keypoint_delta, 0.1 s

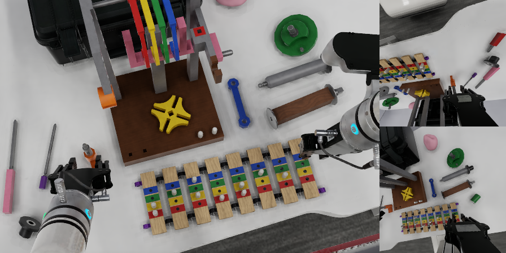R 195 759 230, -19 98 7, 98 18 5, 24. L -161 767 211, -6 77 64, -100 0 -10, 35. Camera 822, 0 94 34, 100 0 0

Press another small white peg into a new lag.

R492500501489495510497500495 L500502499497500501506501500
